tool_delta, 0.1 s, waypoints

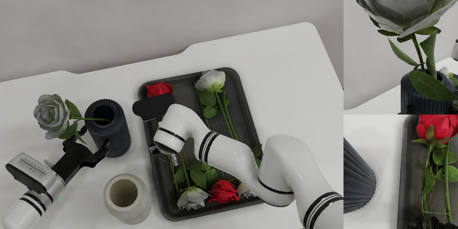R -16 1008 311, -6 98 20, 95 0 31, 19. L -186 882 297, 48 34 81, 86 0 -51, 60. Camera 1039, 0 93 38, 100 0 0

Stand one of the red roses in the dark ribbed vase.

R498501505500500500499 L500501499
